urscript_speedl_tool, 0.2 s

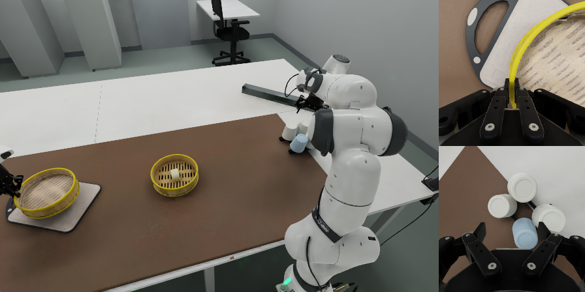R 439 698 988, -9 96 27, 89 20 -42, 84. L -809 789 565, 3 100 1, 94 -3 35, 10. Camera 897, 0 68 74, 100 0 0

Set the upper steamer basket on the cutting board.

speedl(in_tool([0.098, 0.090, 0.071, 0.05, 0.10, 0.25]), a=5) # right
rq_move(11) # right
speedl(in_tool([-0.002, 0.000, 0.001, 0.00, 0.00, 0.00]), a=5) # left
rq_move(255) # left
